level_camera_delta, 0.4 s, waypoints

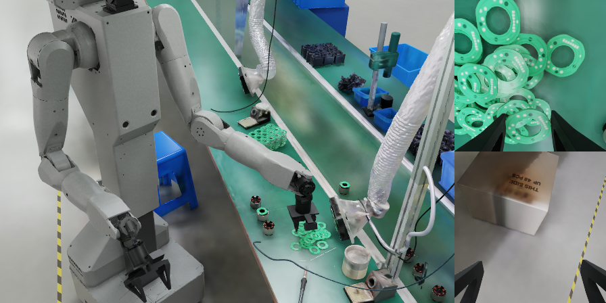R -212 1161 953, 47 59 -65, -71 -18 -68, 89. L 281 1268 1344, 3 100 -1, -98 3 -19, 40. Base. Camera 1317, 0 56 83, 100 0 0

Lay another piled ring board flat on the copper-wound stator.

R500500500500500500500 L521472509501506503493 B500500500
